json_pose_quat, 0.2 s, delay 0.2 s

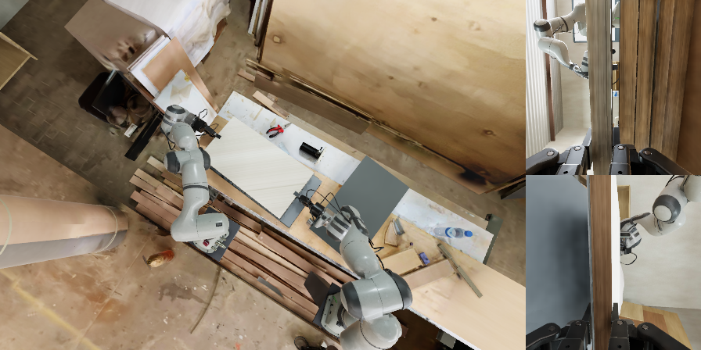R 388 110 141, 13 98 -12, 1 12 99, 20. L 460 677 94, -4 -100 1, 0 -1 -100, 20. Camera 160 191 1431, 17 10 -98, 51 -86 0
{"right": {"position": [0.388, 0.110, 0.141], "rotation": [0.047, 0.048, 0.747, 0.661], "gripper": 0.020}, "left": {"position": [0.460, 0.677, 0.094], "rotation": [0.012, -0.014, -0.702, 0.712], "gripper": 0.020}}

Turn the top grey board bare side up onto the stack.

{"right": {"position": [0.388, 0.113, 0.143], "rotation": [0.045, 0.050, 0.747, 0.662], "gripper": 0.000}, "left": {"position": [0.463, 0.677, 0.087], "rotation": [0.014, -0.013, -0.704, 0.710], "gripper": 0.048}}
